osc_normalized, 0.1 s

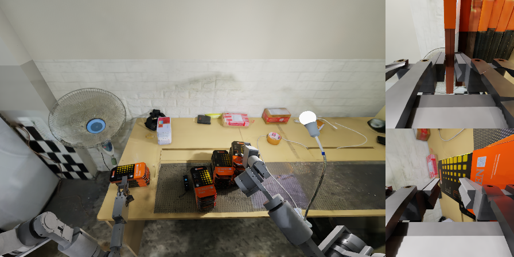R 702 -274 243, 78 -12 -61, -60 13 -79, 33. L 601 360 121, 99 17 1, 2 -4 -100, 15. Base. Camera 103 0 920, 76 0 -65, 0 -100 0

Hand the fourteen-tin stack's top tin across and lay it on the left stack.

[-0.010, 0.002, 0.002, 0.000, 0.000, 0.000, 0.09, -0.002, 0.003, -0.021, 0.001, 0.005, 0.000, 1.00, 0.000, 0.000, 0.000]
